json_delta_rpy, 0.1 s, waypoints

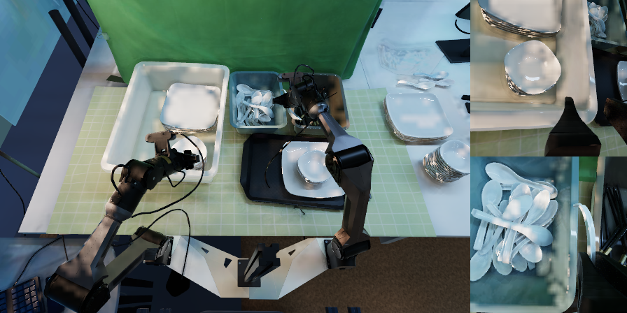R 520 -151 150, 52 1 -85, 10 -99 4, 11. L 231 197 228, 60 -30 -74, -4 -94 34, 39. Camera -136 46 925, 47 1 -88, 2 -100 0

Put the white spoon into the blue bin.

{"right": {"position": {"x": 54.3, "y": 91.8, "z": 2.8}, "rotation": {"roll": 2.9, "pitch": -8.5, "yaw": -1.0}, "grip": 0.00}, "left": {"position": {"x": 0.1, "y": -0.2, "z": 0.1}, "rotation": {"roll": 0.0, "pitch": 0.0, "yaw": 0.3}, "grip": 0.40}}
